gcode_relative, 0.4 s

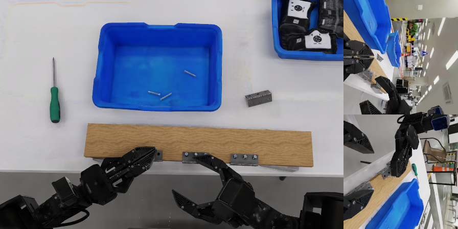R 244 21 98, 44 75 -50, 86 -51 0, 80. L 292 97 104, 56 -83 -5, -83 -56 -1, 3. Camera 152 5 854, 29 6 -95, 4 -100 -5

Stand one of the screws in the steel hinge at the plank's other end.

T1 G91 G1 X0.0 Y0.0 Z0.0 A0.0 B0.0 C0.0 S79.7
T2 G91 G1 X-1.0 Y-1.0 Z-4.4 A0.0 B0.0 C0.0 S0.1
